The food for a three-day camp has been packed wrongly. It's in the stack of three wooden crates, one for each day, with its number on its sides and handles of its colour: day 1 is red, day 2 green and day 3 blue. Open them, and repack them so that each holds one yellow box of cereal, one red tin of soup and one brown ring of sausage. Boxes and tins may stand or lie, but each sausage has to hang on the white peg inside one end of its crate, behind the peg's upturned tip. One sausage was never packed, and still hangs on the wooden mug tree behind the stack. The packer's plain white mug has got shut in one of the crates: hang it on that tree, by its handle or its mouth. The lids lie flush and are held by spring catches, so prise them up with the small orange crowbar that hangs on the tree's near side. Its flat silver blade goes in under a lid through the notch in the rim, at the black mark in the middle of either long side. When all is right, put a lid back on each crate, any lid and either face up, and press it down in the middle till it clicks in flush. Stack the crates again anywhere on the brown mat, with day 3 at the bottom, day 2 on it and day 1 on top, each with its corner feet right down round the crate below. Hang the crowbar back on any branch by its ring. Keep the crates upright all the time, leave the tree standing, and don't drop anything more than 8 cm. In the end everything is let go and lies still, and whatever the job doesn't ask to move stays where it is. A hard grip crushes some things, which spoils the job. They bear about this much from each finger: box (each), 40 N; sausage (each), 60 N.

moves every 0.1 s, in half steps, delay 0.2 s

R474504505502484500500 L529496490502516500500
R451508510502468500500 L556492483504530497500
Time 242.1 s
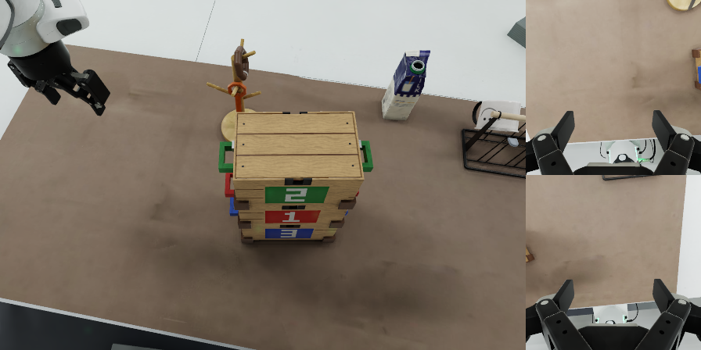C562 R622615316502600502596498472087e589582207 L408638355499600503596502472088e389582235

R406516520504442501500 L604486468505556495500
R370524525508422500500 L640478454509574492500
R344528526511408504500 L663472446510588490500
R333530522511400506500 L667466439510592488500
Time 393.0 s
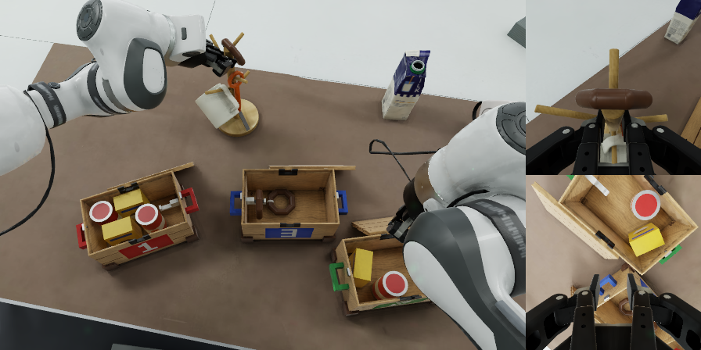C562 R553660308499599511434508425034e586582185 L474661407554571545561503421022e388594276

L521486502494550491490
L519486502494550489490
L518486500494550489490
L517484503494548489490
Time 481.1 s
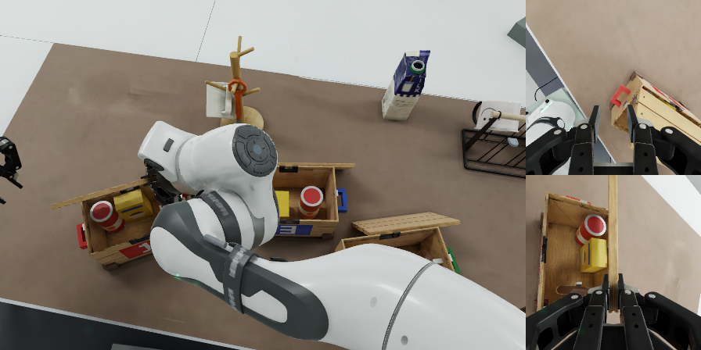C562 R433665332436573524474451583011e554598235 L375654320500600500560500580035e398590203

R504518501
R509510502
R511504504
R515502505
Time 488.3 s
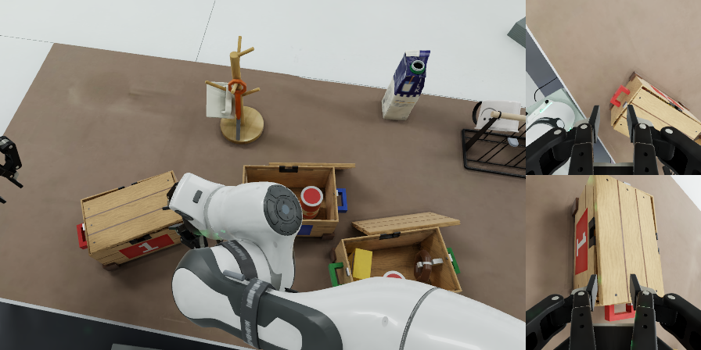C562 R442681319436573524474450583040e560593230 L375654320500600500560500580035e398590203

hold
hold
hold
R526500507500502500494 L515500495500518500466
R554500514500504498494 L531500490500536500466
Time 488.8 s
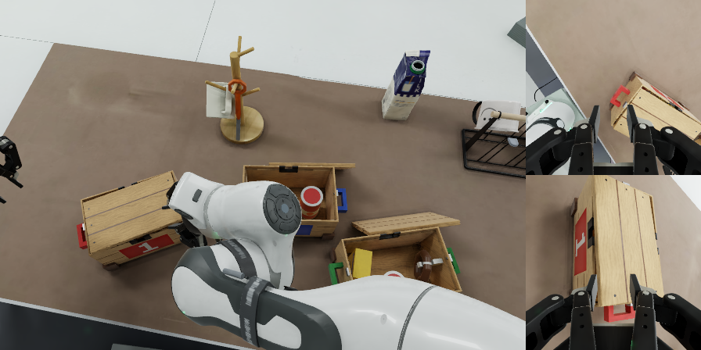C562 R441681319436573524474450583040e560593231 L375654320500600500560500580035e398590203

R601500527500508498495 L559500480500570500466
R643502533499510496500 L582500472500596500481
R675500531500512492500 L597498463500614500500
R690498524500512490500 L604498457500622500500
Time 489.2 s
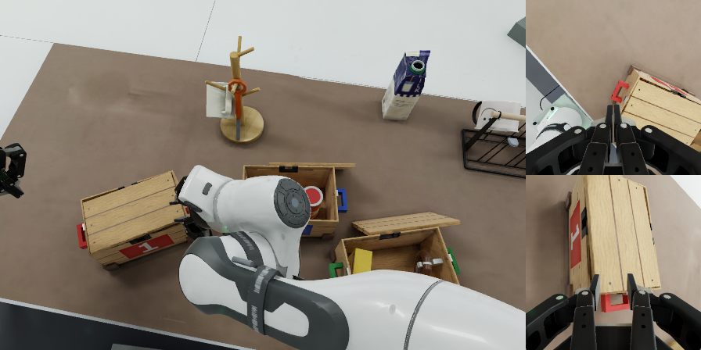C562 R447682323436572525478451585034e562593231 L380654320500600500576500565003e395590201

R693496517500512490500 L603498453500626500500
R690496512500512490500 L601498454500628502500
R688496512500512492500 L599504454498630502500
R688498514498512492500 L599508456499630504500
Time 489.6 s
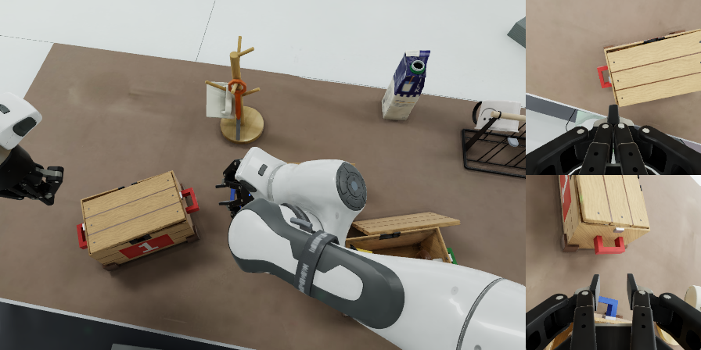C562 R471682332439573529485453587034e569589227 L397654316501600501600499506000e388592196

R689498516498512492500 L594548459499626504500
R689498518498512492500 L588584462499620504500
R685498519498514492500 L580620470501612504500
R683498517498514492500 L574640473501606504500
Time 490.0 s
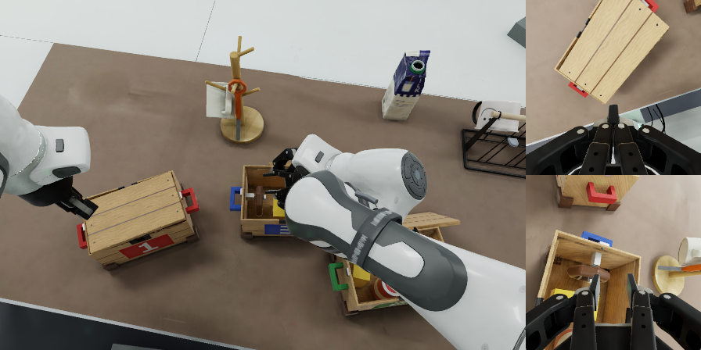C562 R497682339442575533491454589034e574586221 L414657309502600500581499442000e378593195

R679498518499514494500 L553638481501580504500
R678496516499512494500 L535630491501556504500
R671502520499512494500 L516606501499530504500
R663508521499512494500 L503588507499516504500
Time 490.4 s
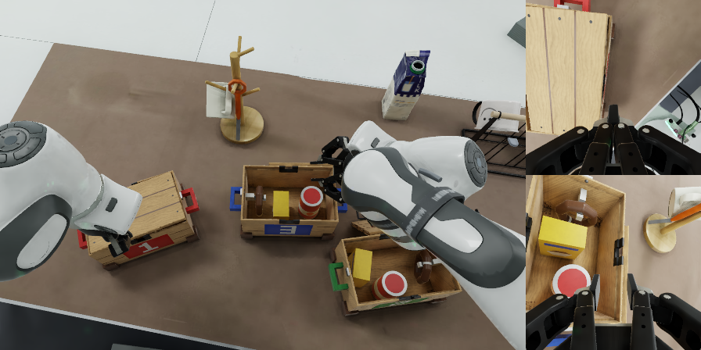C562 R523682346447576536498456590034e578585219 L425677304502600501543500410000e371592197

R603526518499506494500 L500554510499508504500
R548540515 L500528510
R510538508499496494500 L502508510
R497528507501496496500 L502500510
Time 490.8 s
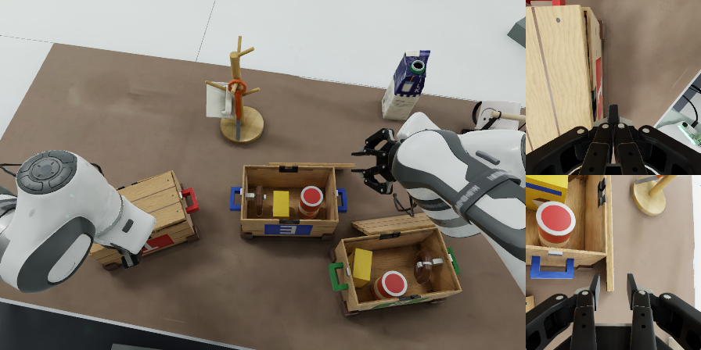C562 R544683351450577540505457590034e581585219 L426689304501600500535500406000e371591200

R501514506503496495500 L502500510
R505506505503498495500 L502500510
R505502503505498495500 L502500510
R507502503505498495500 L500500510
